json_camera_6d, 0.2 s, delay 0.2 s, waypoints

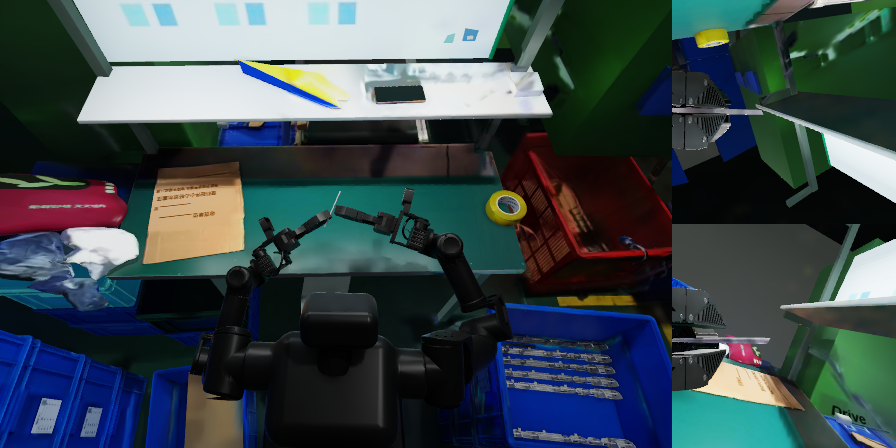R 11 -40 1137, -94 -28 18, 14 17 98, 23. L -31 -26 1142, 84 -54 -1, -13 -18 -98, 5. Camera 1182, 0 -51 -86
{"right": {"position": [0.011, -0.040, 1.137], "rotation": [0.303, -0.945, 0.125, 0.137, 0.173, 0.975], "gripper": 0.023}, "left": {"position": [-0.031, -0.026, 1.142], "rotation": [-0.524, -0.823, 0.219, -0.129, -0.178, -0.976], "gripper": 0.005}}

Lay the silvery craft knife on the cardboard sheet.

{"right": {"position": [0.076, -0.023, 1.126], "rotation": [0.313, -0.942, 0.119, 0.143, 0.171, 0.975], "gripper": 0.024}, "left": {"position": [-0.109, -0.043, 1.164], "rotation": [-0.519, -0.852, 0.075, 0.100, -0.147, -0.984], "gripper": 0.000}}
